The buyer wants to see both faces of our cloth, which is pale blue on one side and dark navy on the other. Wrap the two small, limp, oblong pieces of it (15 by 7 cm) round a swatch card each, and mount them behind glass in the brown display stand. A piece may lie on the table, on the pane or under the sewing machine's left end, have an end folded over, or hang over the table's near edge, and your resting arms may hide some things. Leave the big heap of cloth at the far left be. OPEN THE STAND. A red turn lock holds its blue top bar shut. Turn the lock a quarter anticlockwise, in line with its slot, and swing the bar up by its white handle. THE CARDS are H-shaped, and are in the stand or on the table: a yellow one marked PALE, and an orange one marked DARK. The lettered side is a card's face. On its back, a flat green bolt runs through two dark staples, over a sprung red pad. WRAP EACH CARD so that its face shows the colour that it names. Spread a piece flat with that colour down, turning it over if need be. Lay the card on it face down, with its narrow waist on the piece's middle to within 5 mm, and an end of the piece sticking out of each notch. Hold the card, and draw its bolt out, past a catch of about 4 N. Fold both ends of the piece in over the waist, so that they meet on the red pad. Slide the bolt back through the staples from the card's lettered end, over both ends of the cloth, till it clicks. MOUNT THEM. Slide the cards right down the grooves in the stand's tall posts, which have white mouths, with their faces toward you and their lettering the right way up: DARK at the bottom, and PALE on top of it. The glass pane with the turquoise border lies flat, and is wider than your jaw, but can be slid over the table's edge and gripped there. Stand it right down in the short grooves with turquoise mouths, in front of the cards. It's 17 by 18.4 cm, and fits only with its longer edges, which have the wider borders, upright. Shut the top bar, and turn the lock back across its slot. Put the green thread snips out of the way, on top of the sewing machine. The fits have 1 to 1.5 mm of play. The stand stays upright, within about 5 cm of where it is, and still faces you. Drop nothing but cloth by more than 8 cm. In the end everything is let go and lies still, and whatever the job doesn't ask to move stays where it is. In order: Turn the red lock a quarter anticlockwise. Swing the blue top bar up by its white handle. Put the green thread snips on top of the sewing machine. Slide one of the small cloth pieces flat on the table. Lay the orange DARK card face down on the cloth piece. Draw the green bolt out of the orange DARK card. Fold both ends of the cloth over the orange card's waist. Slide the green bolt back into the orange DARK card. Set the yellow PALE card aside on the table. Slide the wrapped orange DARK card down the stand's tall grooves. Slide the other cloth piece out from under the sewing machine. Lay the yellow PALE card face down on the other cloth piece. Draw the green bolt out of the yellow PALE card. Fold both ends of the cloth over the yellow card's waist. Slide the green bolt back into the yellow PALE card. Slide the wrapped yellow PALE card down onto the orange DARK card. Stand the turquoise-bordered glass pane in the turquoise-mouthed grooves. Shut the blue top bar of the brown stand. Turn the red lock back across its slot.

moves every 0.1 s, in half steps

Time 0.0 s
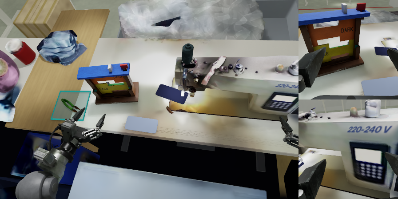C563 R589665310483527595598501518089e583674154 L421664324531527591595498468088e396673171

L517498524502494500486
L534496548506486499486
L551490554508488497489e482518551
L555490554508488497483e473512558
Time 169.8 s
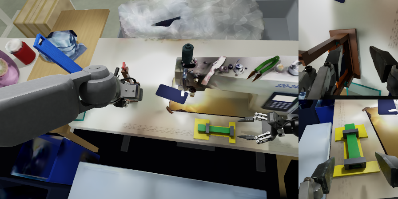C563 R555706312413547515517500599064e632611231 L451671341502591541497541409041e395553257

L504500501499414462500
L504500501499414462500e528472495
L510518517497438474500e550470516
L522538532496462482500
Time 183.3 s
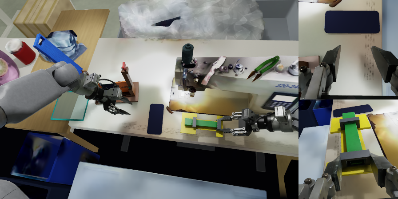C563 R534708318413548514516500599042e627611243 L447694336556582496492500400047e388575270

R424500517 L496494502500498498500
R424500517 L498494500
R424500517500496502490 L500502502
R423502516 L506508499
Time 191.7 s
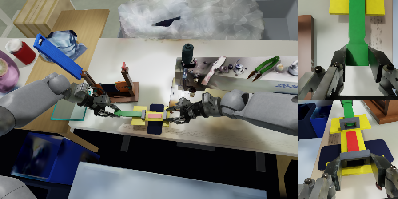C563 R481709332412548509510500599042e599614277 L430710338557582496494499400030e384588273

R500510500 L500510500
R500514500 L500512502
R500514500 L500510504500500502490
R500514502 L502510504
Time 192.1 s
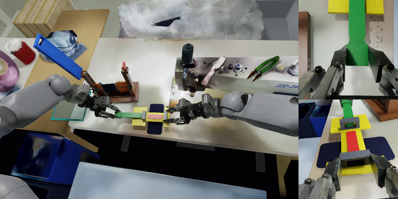C563 R481712332412547509510500599042e598615277 L430713338557582495494498400030e385589274

R500516502 L502512504
R500516500e487498510 L502514504500502502490
R500516500e485496510 L504514503
R500510502 L505508505e496510500
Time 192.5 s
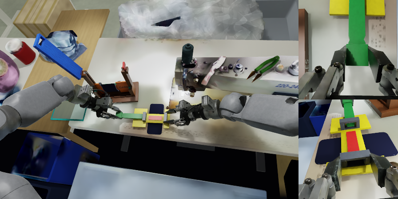C563 R481715332412548509510501599042e596616278 L431715338556583495493498400030e386590276

R500510504 L502510504e494510497
R500512502 L502510504
R500512500 L502510502
R500506502 L502504502
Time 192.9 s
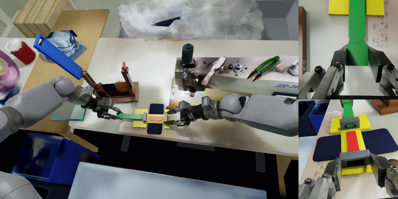C563 R481716332412547509510500599042e595617279 L431717338556583495493498400030e385592276

Re491492505
Re493492505
hold
hold
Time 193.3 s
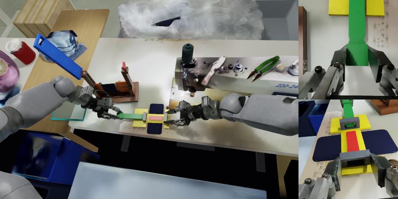C563 R481717332412547509510500599042e594616279 L431717338556583495493498400030e385593276

hold
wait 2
L500506500499500494490
L500512500499500488490
L496510500499498492527
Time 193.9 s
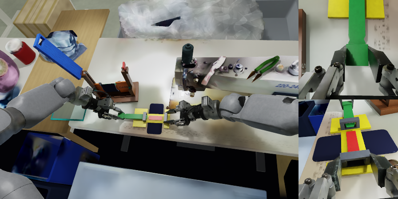C563 R481717332412547509510500599042e594616279 L432718338560580494493498400030e385595277

L492504501500498498527
L496498502502500500524
L496498502502500500509
hold
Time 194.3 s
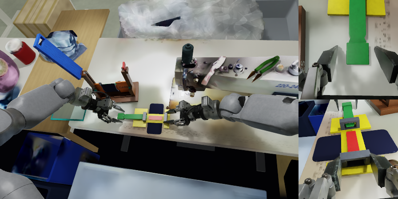C563 R481717332412547509510500599042e594616279 L431719338560580495493499400055e384595276

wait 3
L500470500
L500440500
L530446512501500510495
L559472521503500522495e527456509
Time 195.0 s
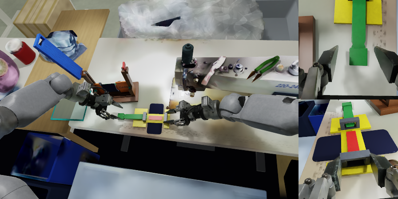C563 R481717332412547509510500599042e594616280 L433711340555583496495498400053e385589275

L554488510502504516500e524474511
L556492511504502514491
L557504517503500522492
L575500517503504524494
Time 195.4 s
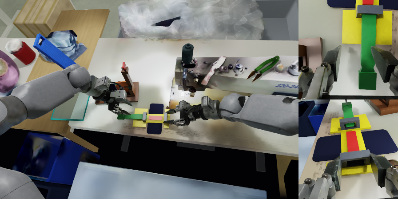C563 R481717332412547509510500599042e594616280 L445710343543590497494500400045e393583279

L571500519503502524490
L571502519503502526491
L569502520503504524493
L569502520503502524490
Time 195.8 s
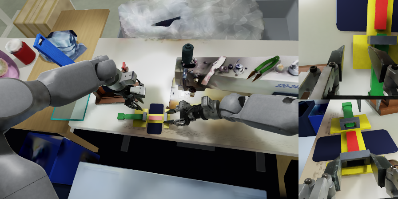C563 R481717332412547509510500599042e594616280 L457711347526597498493500400035e408579286

L567504522505500524492e576496531
L565502520505502522494e572504527
L540502513501502512500
L532508512501502510495
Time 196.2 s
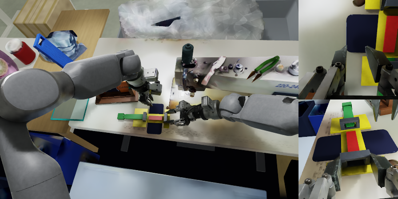C563 R481717332412547509510500599042e594616280 L468711350514599500493501400028e421579291

L526516513501500512500
L533518508501500510500
L521512507501500506500e511522511
L511514507e493526509
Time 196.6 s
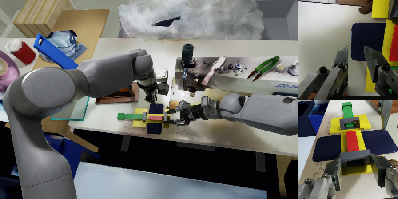C563 R481717332412547509510500599042e594616280 L472714351507600501492502400024e427581294

L506516503
L502518500
L500516502
L500516502
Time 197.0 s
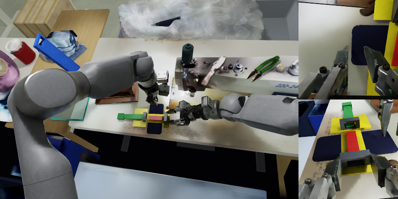C563 R481717332412547509510500599042e594616280 L472717351508600501492501400024e426584295

L502516502e486522504
L502512502e484520504
L504506500
hold
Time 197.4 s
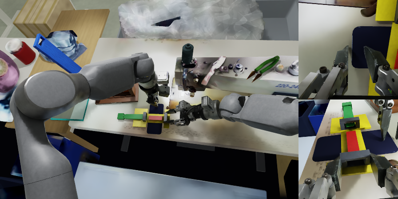C563 R481717332412547509510500599042e594616280 L472719351508600501492501400024e424587295

hold
hold
L500500500500500500476
L500500500500500500476
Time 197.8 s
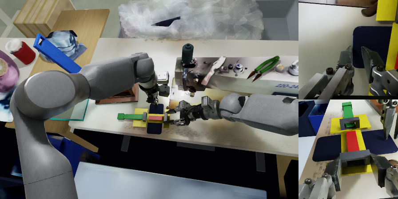C563 R481717332412547509510500599042e594616280 L472719352508600501492502400012e424587295

L500500500500500500484
L500500500500500500492
L500500500500500500492
L500500500500500500492
L500482498
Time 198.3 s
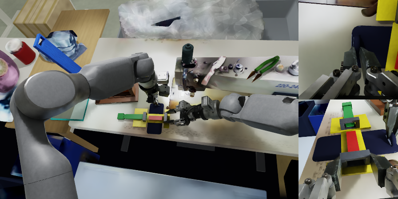C563 R481717332412547509510500599042e594616280 L472718351508600501492501400008e424586295

L499462494
L498454484
L497458476
L496474466
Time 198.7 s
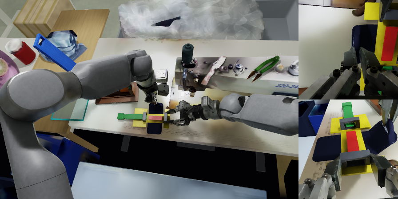C563 R481717332412547509510500599042e594616280 L472711348508600501493501400008e421581292

L498484466
L498490468
L498494482
L498498486
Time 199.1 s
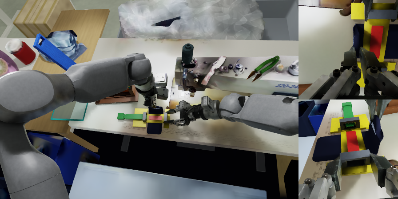C563 R481717332412547509510500599042e594616280 L471709343508600501492501400008e418579290

L498502486
L500504482
L500502484
L498502484
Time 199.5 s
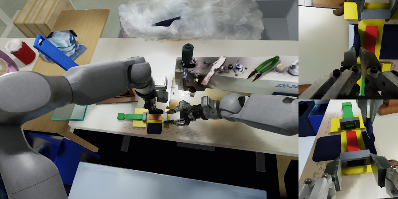C563 R481717332412547509510500599042e594616280 L471710340507600501492501400008e417578290

L498502484e507484495
L501502488e512484497
L499500494
hold
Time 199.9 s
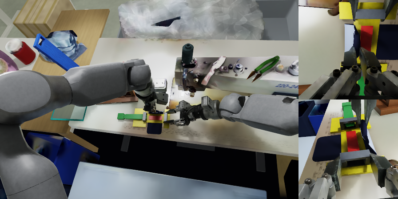C563 R481717332412547509510500599042e594616280 L471711339508600501493501400008e418576289

hold
hold
L500498500502500500516
L500498500502500500516
L500500500500500500514
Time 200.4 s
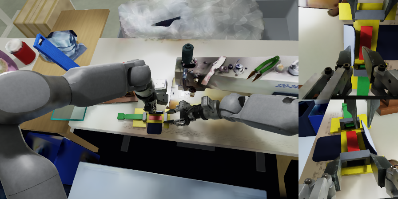C563 R481717332412547509510500599042e594616280 L471710338508600501492502400018e418576289

L500500502500500500505
hold
hold
hold
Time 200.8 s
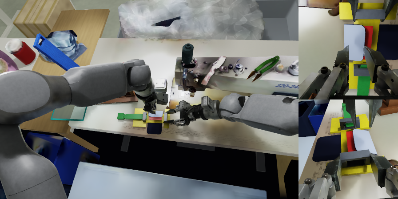C563 R481717332412547509510500599042e594616280 L471710339508600501492502400023e418575289

L497484478
L494466454
L494482436
L495510428e490476483
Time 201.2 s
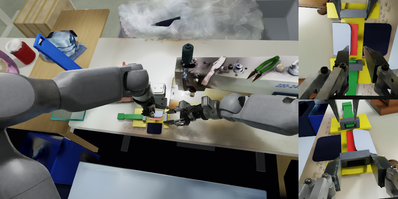C563 R481717332412547509510500599042e594616280 L470707331508600502493503400023e414572285

L495524424e501480488
L494514450
L495516462
L496520468
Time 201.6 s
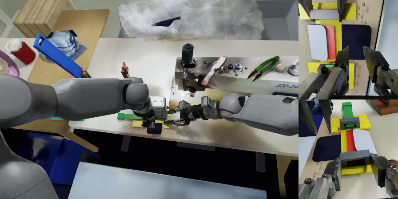C563 R481717332412547509510500599042e594616280 L469711322508600502492503400023e414569284

L496522464e514492500
L496520468e522488501
L494508485
L497510494
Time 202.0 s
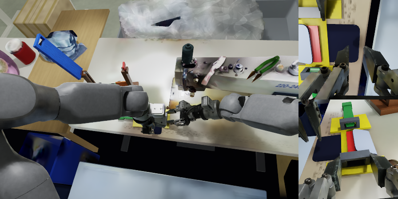C563 R481717332412547509510500599042e594616280 L468714317508600501492502400023e416569284

L502512500
L501516496
L500516500e517502508
L500518500e519502508
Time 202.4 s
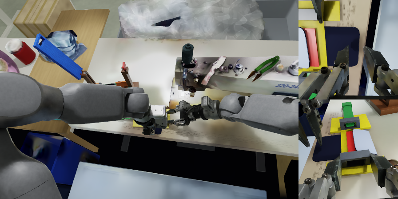C563 R481717332412547509510500599042e594616280 L469717317508600501492502400023e418569285

L496516502
L498510500
L500504500
hold
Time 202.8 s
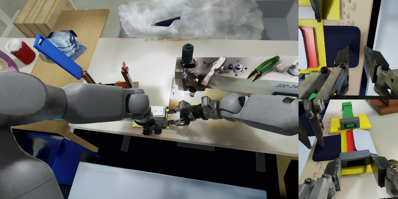C563 R481717332412547509510500599042e594616280 L469718317508600501492502400023e419570286

hold
hold
L500502500500500500477
L500502500500500500477
L500500502500500500485
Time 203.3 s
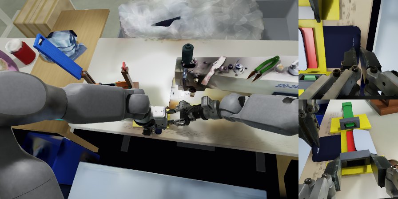C563 R481717332412547509510500599042e594616280 L469719317508600501492502400008e419570286

L500500502500500500492
L500500500500500500492
L500500500500500500492
L500480502
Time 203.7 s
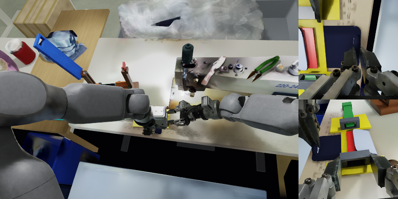C563 R481717332412547509510500599042e594616280 L469718317508600501492502400008e419570286

L501462506
L502454518
L503458526
L505470538
